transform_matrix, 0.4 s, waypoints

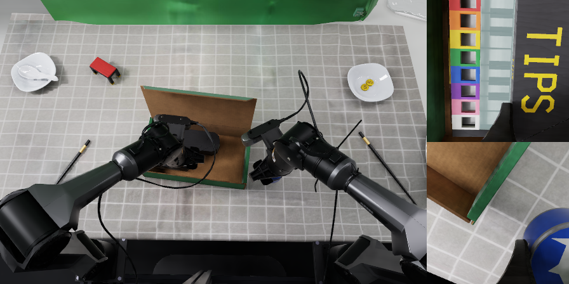R 200 -125 115, 5 4 -100, 48 -88 -1, 53. L 239 108 62, 16 -2 -99, -13 -99 0, 57. Camera 2 2 856, 34 2 -94, 2 -100 -2
right matrix: 0.877 0.479 0.047 0.200 0.477 -0.878 0.036 -0.125 0.059 -0.009 -0.998 0.115; gripper: 0.053
left matrix: 0.979 -0.125 0.160 0.239 -0.123 -0.992 -0.024 0.108 0.162 0.003 -0.987 0.062; gripper: 0.057

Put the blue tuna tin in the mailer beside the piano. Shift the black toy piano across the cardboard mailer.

right matrix: 0.877 0.479 0.047 0.199 0.478 -0.878 0.035 -0.125 0.058 -0.009 -0.998 0.115; gripper: 0.041
left matrix: 0.982 -0.124 0.142 0.236 -0.122 -0.992 -0.022 0.111 0.143 0.005 -0.990 0.060; gripper: 0.070
